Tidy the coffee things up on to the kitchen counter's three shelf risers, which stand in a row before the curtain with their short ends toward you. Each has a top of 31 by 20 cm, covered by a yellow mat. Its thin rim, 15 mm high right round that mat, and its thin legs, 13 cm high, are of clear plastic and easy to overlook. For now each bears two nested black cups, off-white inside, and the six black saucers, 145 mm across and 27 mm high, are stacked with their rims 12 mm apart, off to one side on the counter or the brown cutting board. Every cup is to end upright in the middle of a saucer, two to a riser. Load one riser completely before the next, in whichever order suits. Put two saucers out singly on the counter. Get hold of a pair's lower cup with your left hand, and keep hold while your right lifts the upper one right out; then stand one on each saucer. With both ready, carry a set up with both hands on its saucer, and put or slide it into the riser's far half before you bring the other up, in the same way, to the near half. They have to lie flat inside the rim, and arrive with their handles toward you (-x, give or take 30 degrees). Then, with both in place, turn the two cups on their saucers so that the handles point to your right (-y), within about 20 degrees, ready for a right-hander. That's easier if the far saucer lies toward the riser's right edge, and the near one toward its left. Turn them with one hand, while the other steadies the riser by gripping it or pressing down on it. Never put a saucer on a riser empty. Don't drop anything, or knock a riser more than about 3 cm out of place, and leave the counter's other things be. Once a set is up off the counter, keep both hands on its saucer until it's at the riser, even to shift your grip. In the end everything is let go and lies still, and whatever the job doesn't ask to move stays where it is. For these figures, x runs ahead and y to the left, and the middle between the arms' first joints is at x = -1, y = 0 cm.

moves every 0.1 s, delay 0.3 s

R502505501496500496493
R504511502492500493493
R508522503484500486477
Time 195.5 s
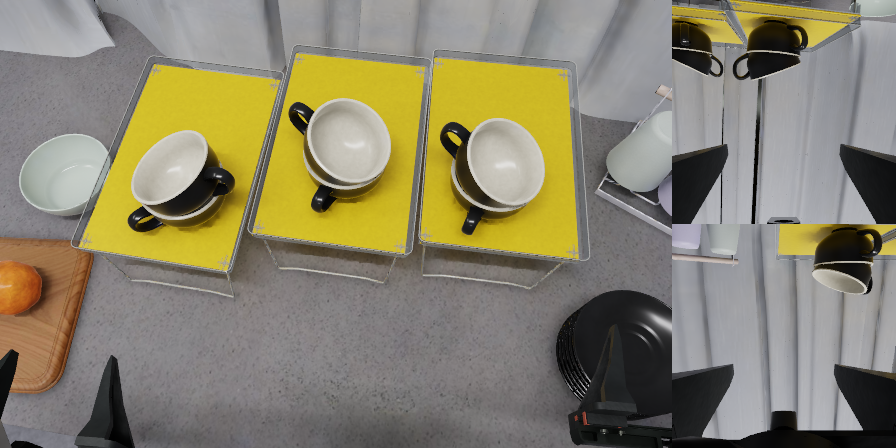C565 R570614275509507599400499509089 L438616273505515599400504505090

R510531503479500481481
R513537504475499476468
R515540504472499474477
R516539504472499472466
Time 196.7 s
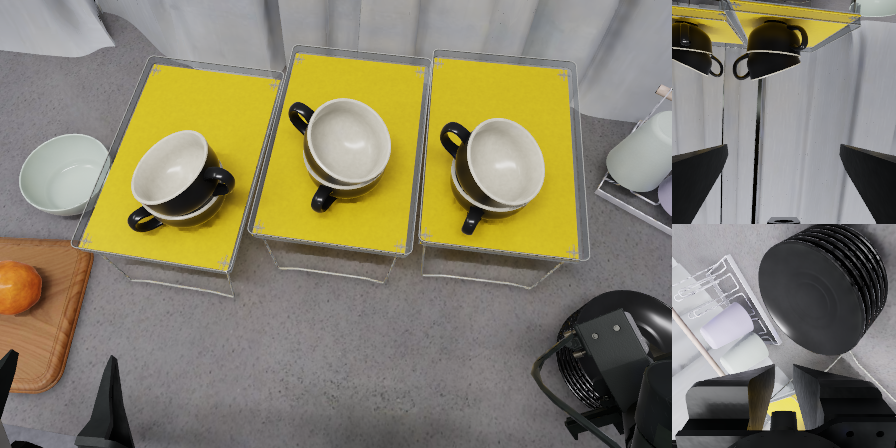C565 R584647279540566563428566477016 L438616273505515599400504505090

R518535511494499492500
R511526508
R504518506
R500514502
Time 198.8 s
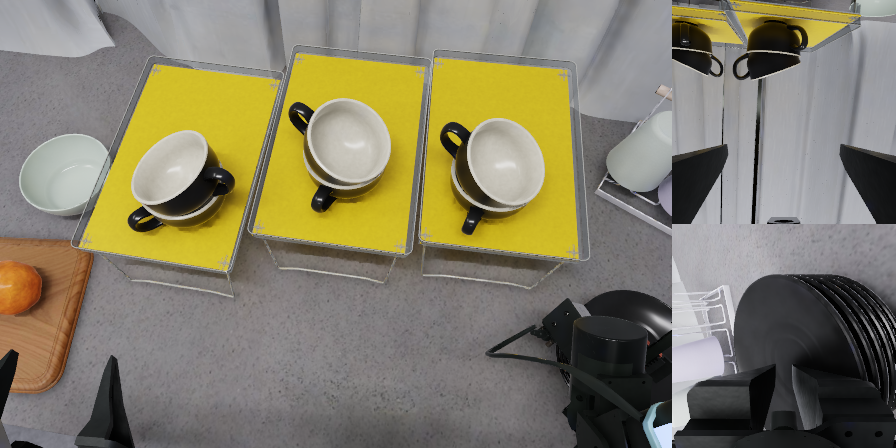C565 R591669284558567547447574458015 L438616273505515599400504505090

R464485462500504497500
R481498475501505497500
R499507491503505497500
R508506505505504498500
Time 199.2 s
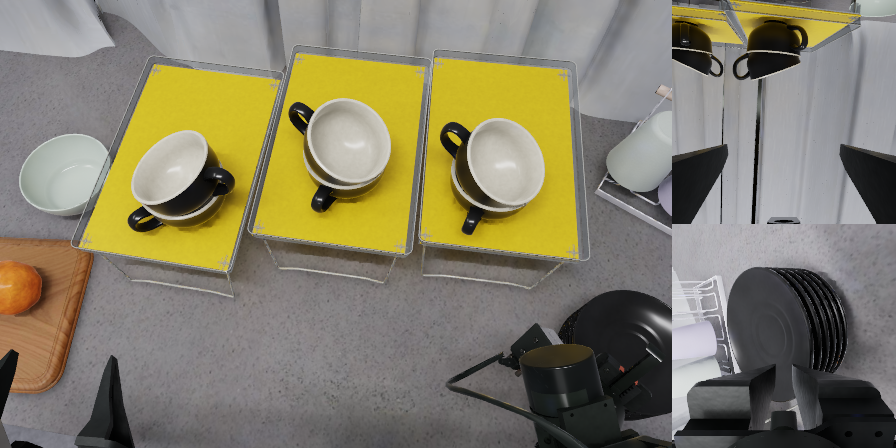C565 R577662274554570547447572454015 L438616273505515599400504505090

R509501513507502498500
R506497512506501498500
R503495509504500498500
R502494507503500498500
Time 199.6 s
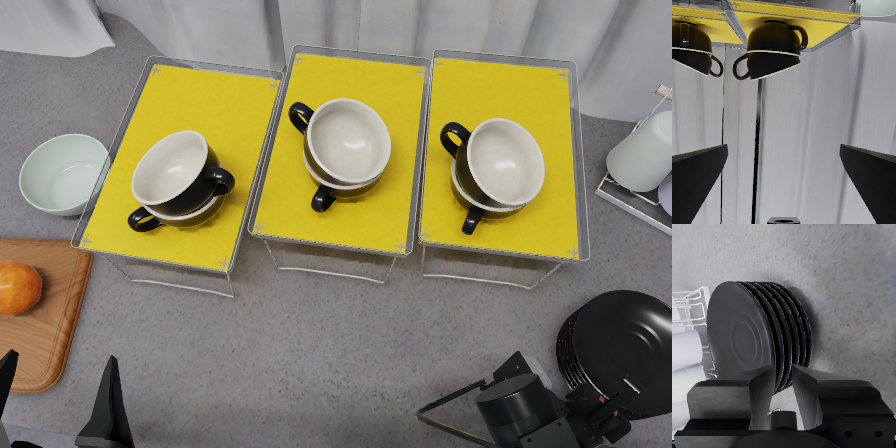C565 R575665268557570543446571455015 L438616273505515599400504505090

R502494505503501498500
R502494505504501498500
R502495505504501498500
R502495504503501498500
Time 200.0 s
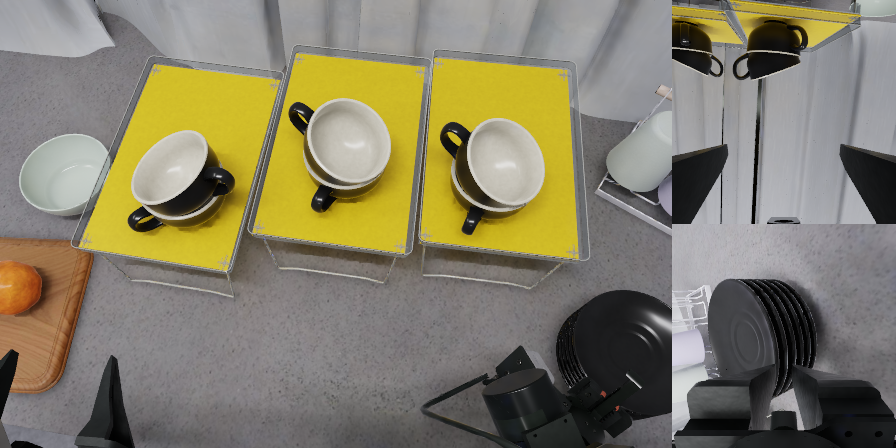C565 R575666270557570544446572455015 L438616273505515599400504505090

R502496502
R501498501
hold
hold
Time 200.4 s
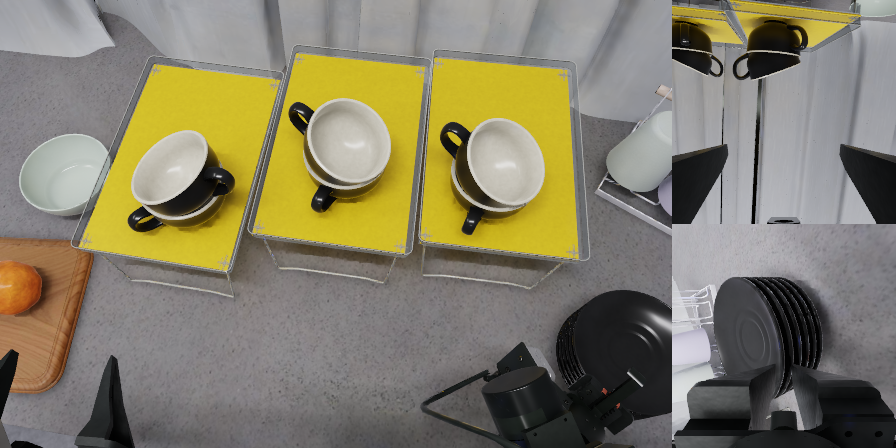C565 R576665271558568546447574458015 L438616273505515599400504505090

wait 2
R502502501
R505504503
R507506506
R506507508
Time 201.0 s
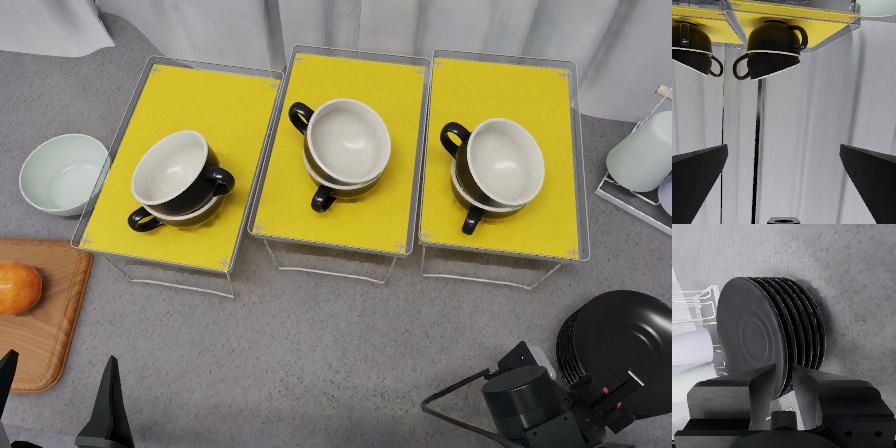C565 R576665271558567546447574458015 L438616273505515599400504505090

R506508509
R506509510
R503506507
R499502505
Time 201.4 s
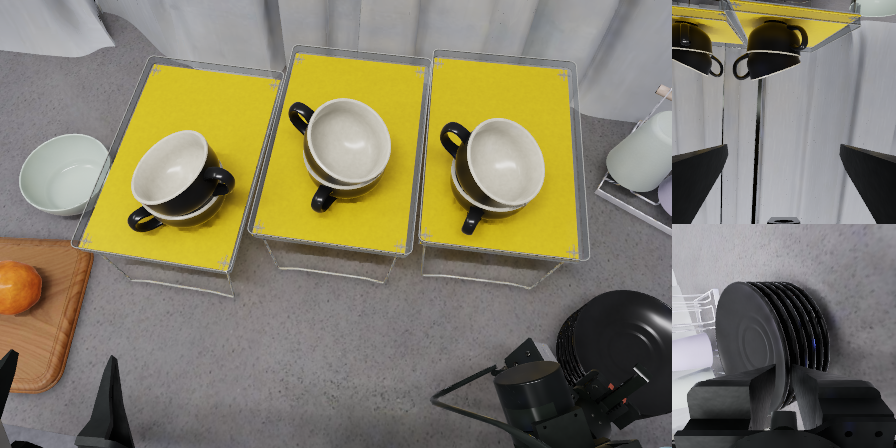C565 R579667272559567545448574459015 L438616273505515599400504505090

R498501502500498501486
R498501502500498501486
R499500503501499501492
R498501503500499501493
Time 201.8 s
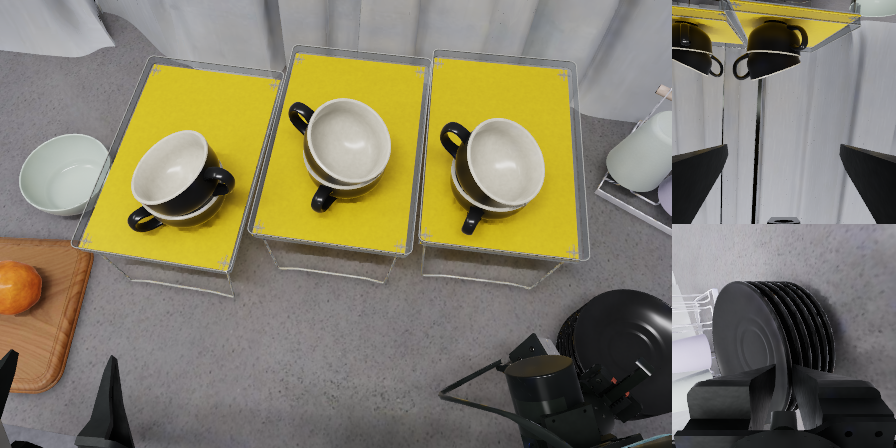C565 R581669274559567545448574458012 L438616273505515599400504505090

R497496502503499499493
R497492501505499496493
R497485500507499493493
R497482500508500491494
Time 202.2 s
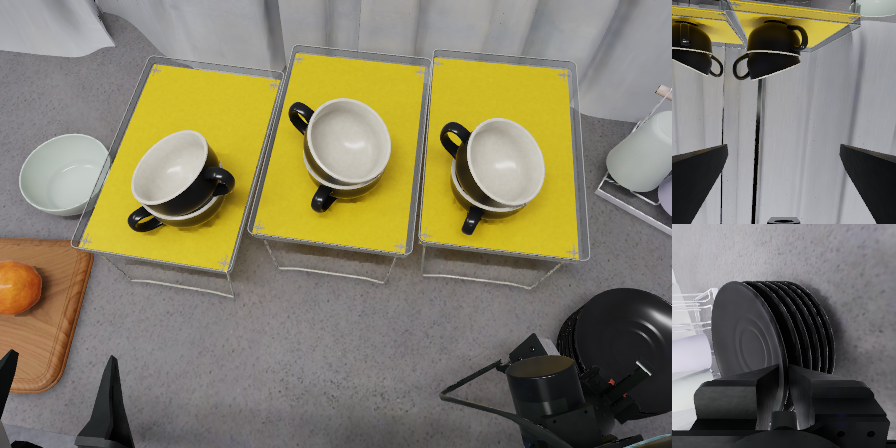C565 R581668274560566546449575459008 L438616273505515599400504505090

R499478500507500492500
R505470500508503491500
R508476500506504492500
R508487498504503493496
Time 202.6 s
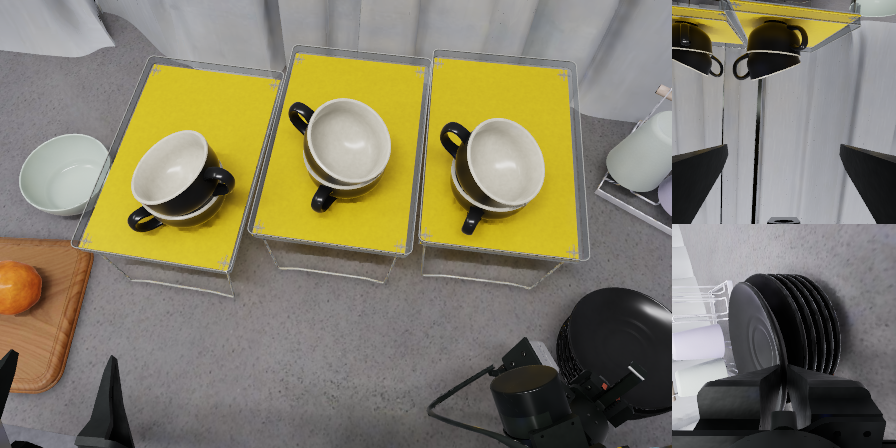C565 R578665274561560551454580461005 L438616273505515599400504505090

R506493498503503495496
R506492500503503496496
R505491501504503496496
R506491500503503496496
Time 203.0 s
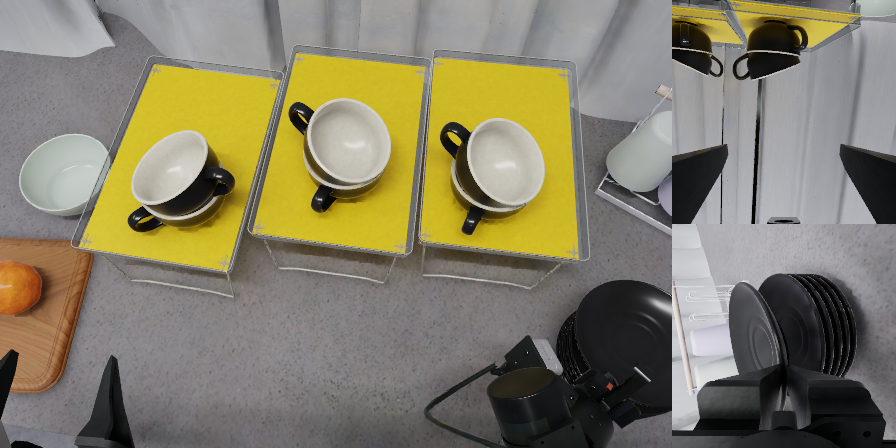C565 R579660274564556553457583464005 L438616273505515599400504505090

R505493500503502496496
R503496500502501498496
R501498500
hold
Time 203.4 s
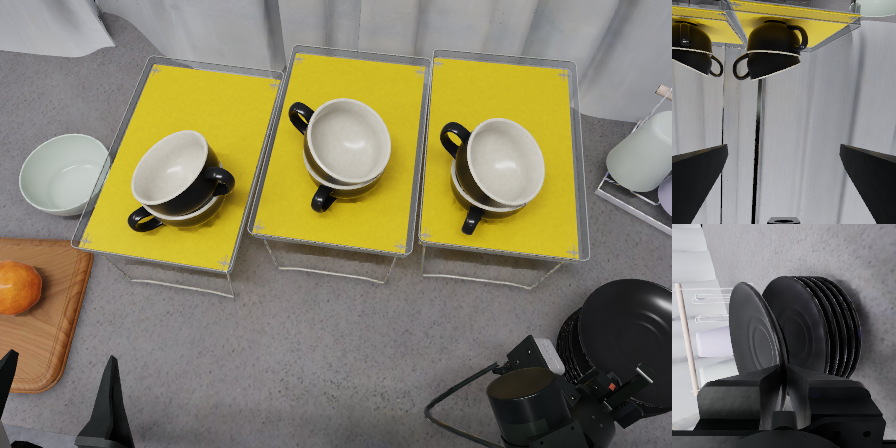C565 R580659274566554553458584466005 L438616273505515599400504505090

hold
hold
hold
hold
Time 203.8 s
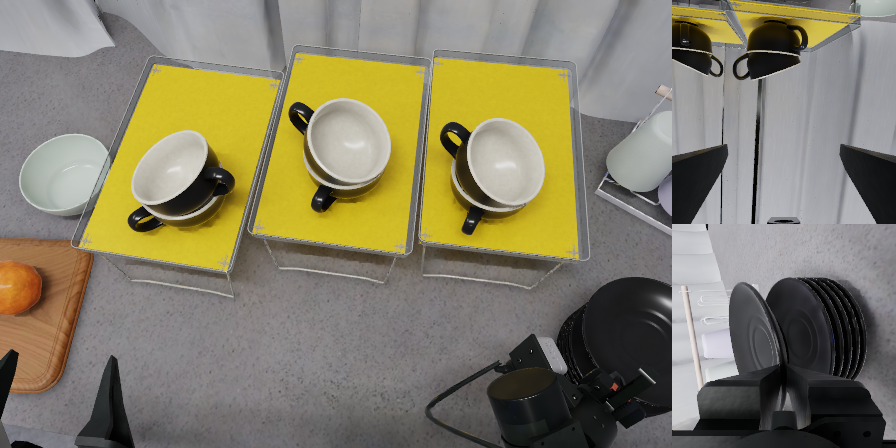C565 R580658274567552553459585468005 L438616273505515599400504505090

R494495498501496499496
R488490496501493499496
R477483493502486499496
R469478490502481498496
R460480492501475497496
R455483494499472497496
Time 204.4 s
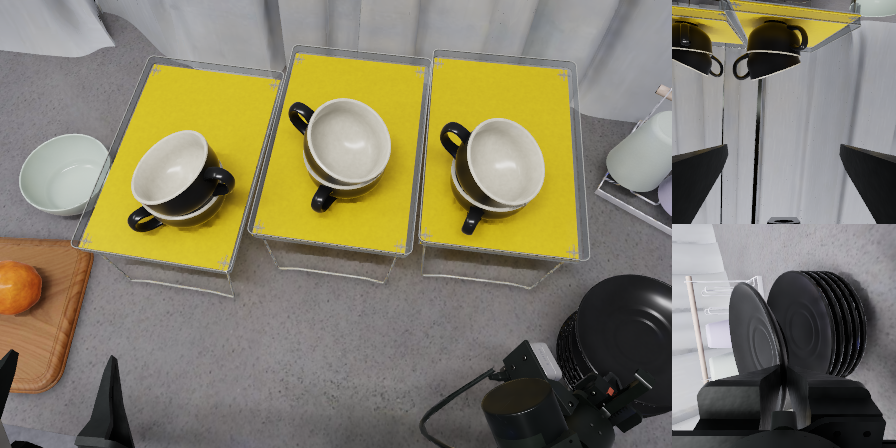C565 R576655273563551559462586467005 L438616273505515599400504505090

R452488497497470497496
R449492500497469497496
R446497502496468498496
R443498503496467499496
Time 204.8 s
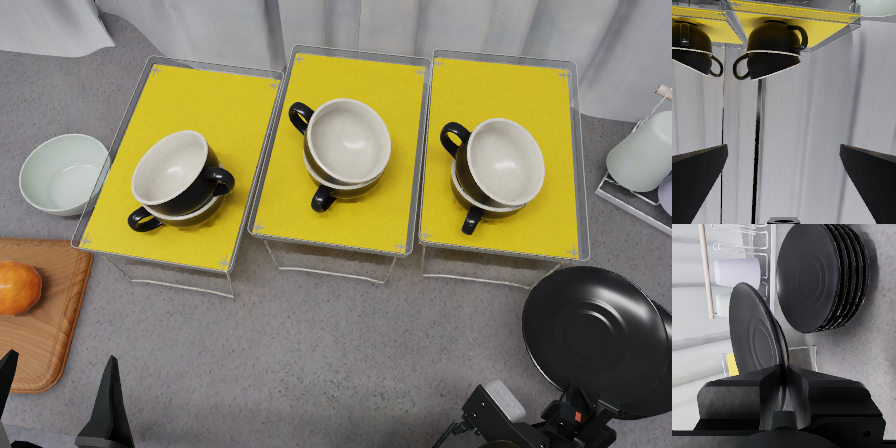C565 R562648270542547578476588459005 L438616273505515599400504505090

R441499504497466500496
R440501503497466501496
R439504503498465502496
R438505502499464503496
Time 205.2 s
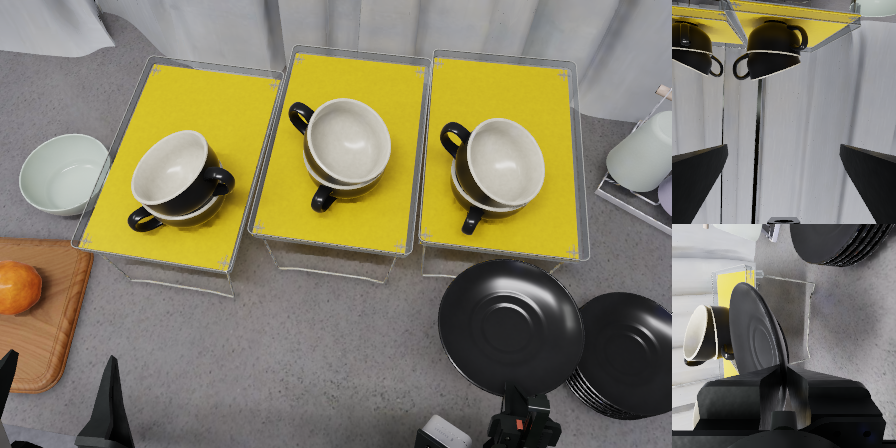C565 R545646270512550586498587450005 L438616273505515599400504505090

R438508502500463505496
R439509502500462506496
R438511503501462507496
R438512503501462507496
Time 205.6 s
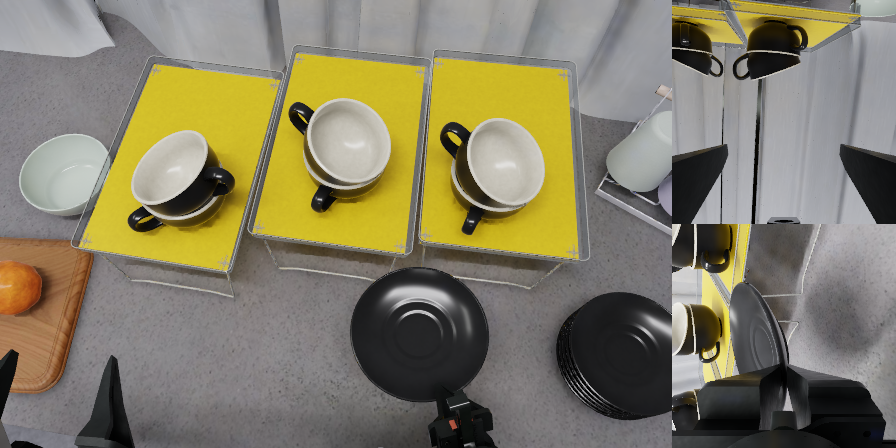C565 R527651271480555581521583449005 L438616273505515599400504505090

R440515502502461507496
R444518500501461506496
R450523497500461506496
R456527495500462505496
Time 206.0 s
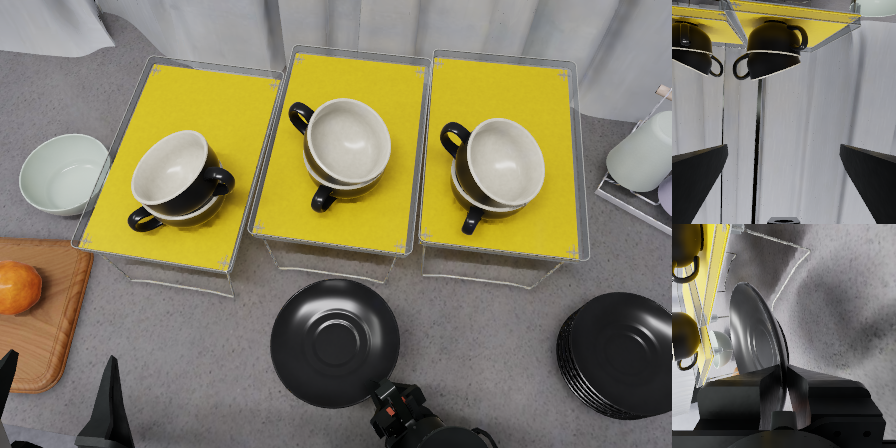C565 R509659275449556566538583458005 L438616273505515599400504505090

R470531491498472502496
R482532488497481499496
R490523488495488496496
R492512489494491496496
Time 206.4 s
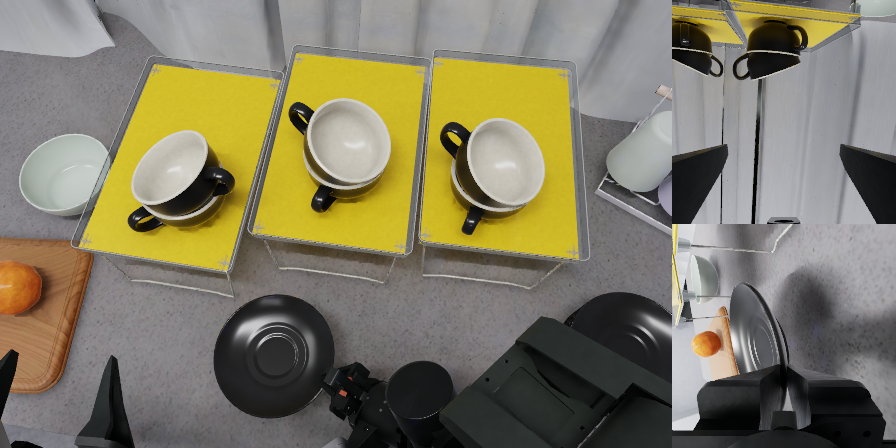C565 R495671278429556542550583474005 L438616273505515599400504505090

R492506490495493497496
R494507489495494496496
R497510488494495496496
R499513487493495496496
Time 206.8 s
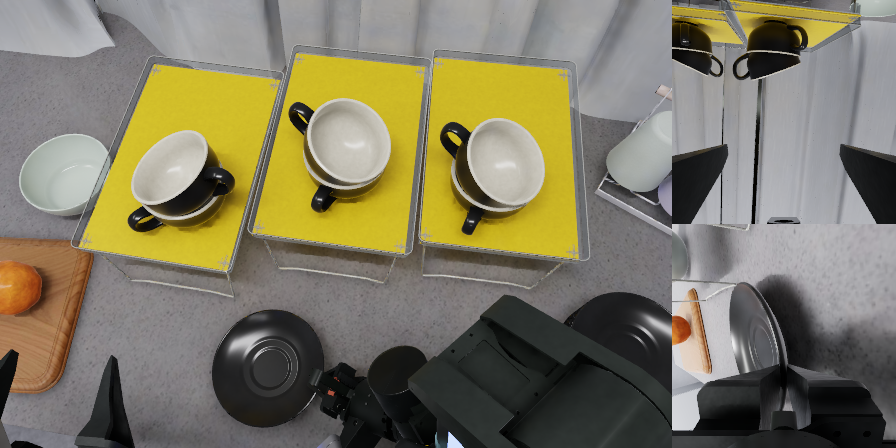C565 R493679278430563535558578476005 L438616273505515599400504505090

R501514486494495497514
R502515485494496498505
R501514485494496499506
R495505488495495502500
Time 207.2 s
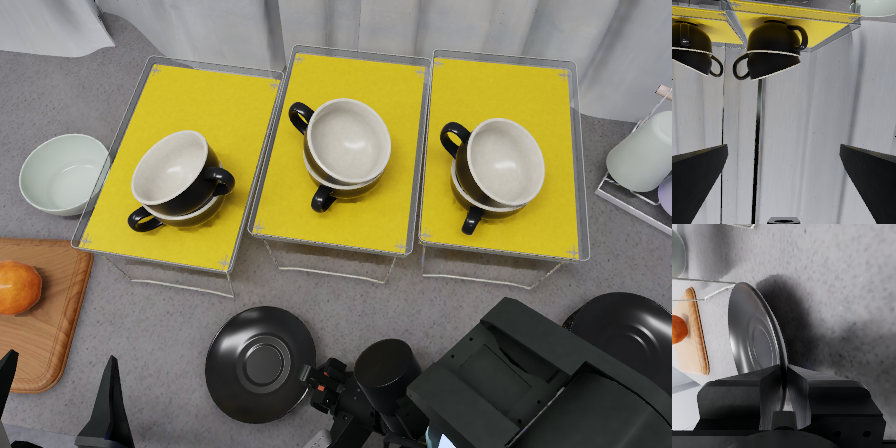C565 R491680280432565534561576477006 L438616273505515599400504505090

R496503489495495502511
R496502488495495502509
R497502487495495501505
R497502487495495502500
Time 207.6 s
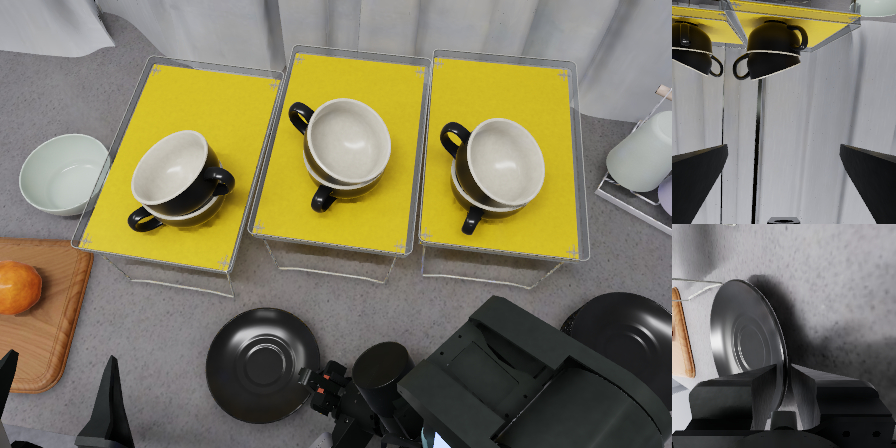C565 R492683279434568533563573476015 L438616273505515599400504505090

R497503487495495502500
R497503488495495502500
R497503488495495502500
R498503489496496501500
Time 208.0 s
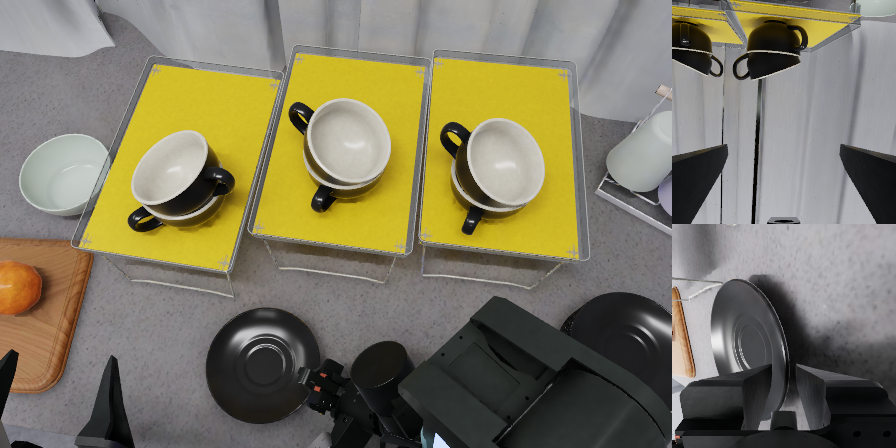C565 R492683279435568533564573476021 L438616273505515599400504505090

R499502493497497501500
R499501496
R500501498
hold
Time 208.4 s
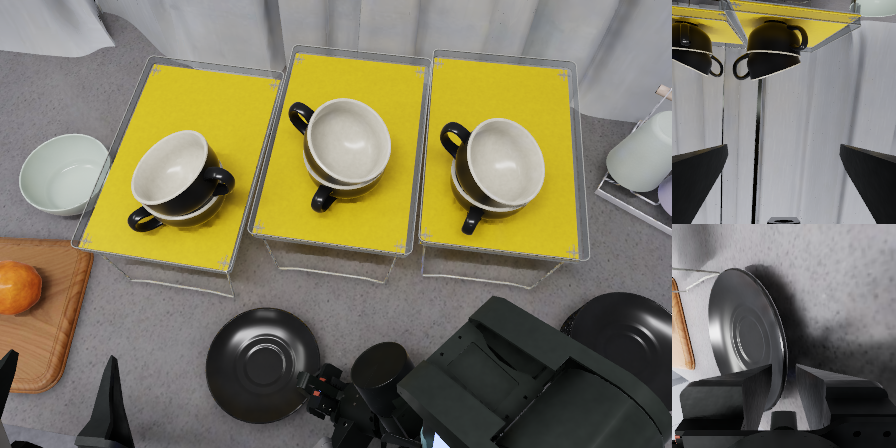C565 R491683277433568529563573475021 L438616273505515599400504505090

hold
hold
hold
R507494497
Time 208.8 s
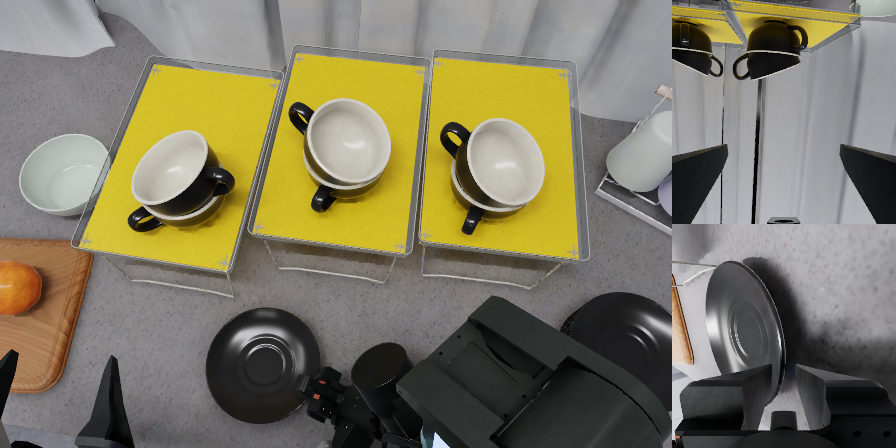C565 R491684276432568527564573475021 L438616273505515599400504505090

R513487495
R521476494500505500500
R525470494501509500500
R532471496500520500500
R538475499500529500500
R542478503500535500500
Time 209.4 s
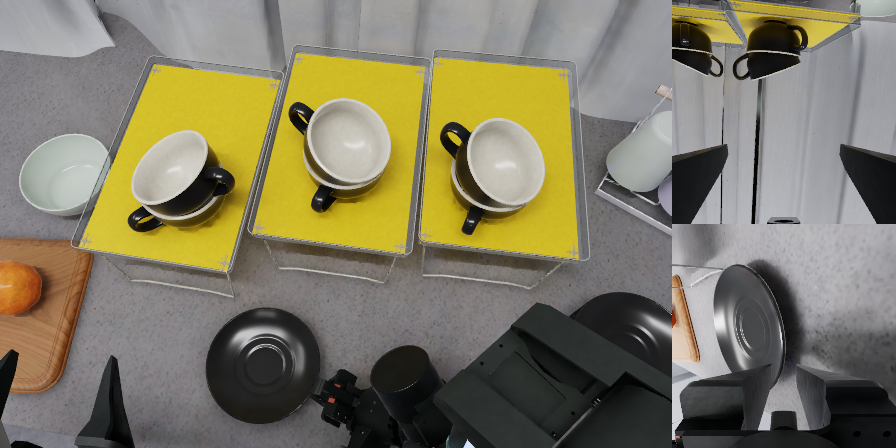C565 R497677273433568529563573474021 L438616273505515599400504505090

R542478505501536501500
R543481505501537501500
R544483503501537501500
R546486502500537501495
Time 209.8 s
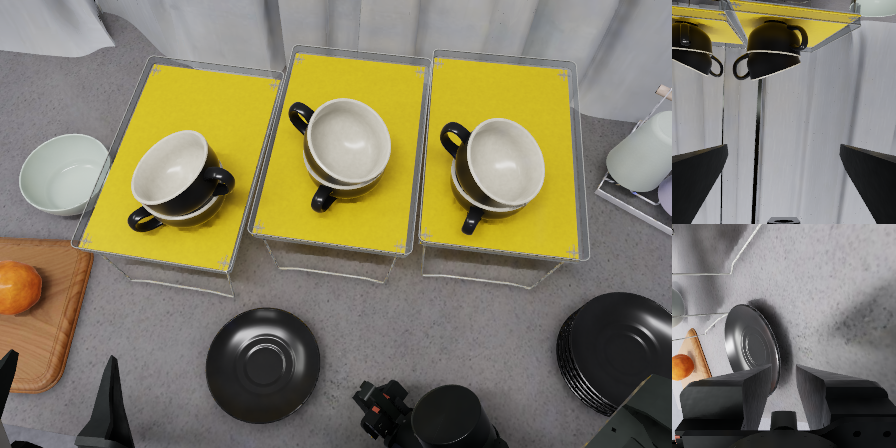C565 R511668271447569549551572454021 L438616273505515599400504505090

R547488501500538501495
R548491500500538500495
R548492499500538500500
R549493498501538500500
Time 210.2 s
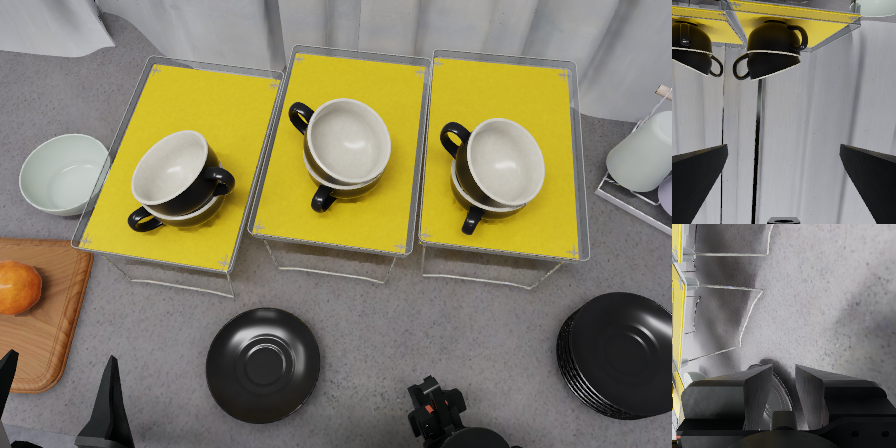C565 R526662271472568568527573437019 L438616273505515599400504505090

R549494497501537500500
R549496497502537500500
R548497497502537501500
R548498497503538501500
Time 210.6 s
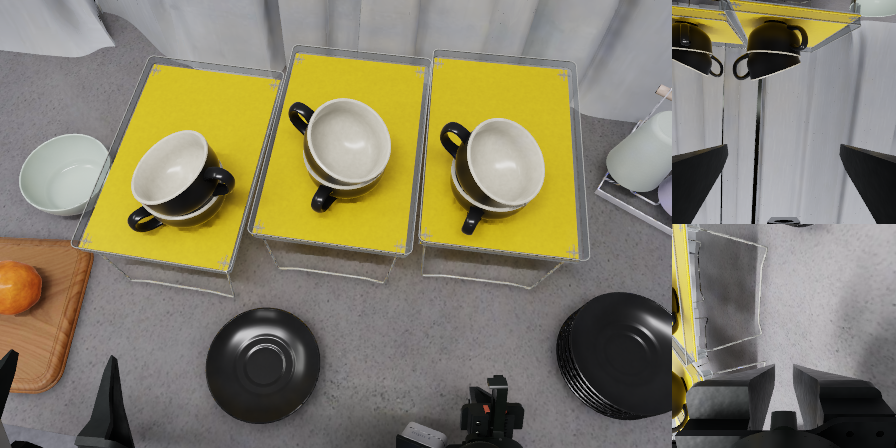C565 R542659270505569573497573431015 L438616273505515599400504505090

R547500496503537500500
R545505498503536500500
R543508500503534500500
R532511506504523500500
